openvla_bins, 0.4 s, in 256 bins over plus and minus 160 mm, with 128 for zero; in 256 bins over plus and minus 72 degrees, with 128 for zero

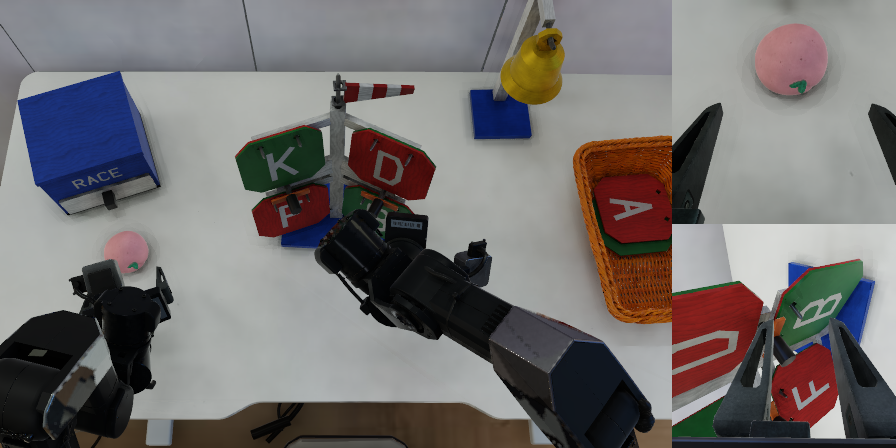R 97 13 913, 18 -37 91, -3 92 38, 36. L -305 88 998, -26 -51 82, 94 -31 11, 95. Camera 1035, 0 -36 -93

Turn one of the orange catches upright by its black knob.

95 128 134 166 160 119 95 128 128 128 128 128 128 255
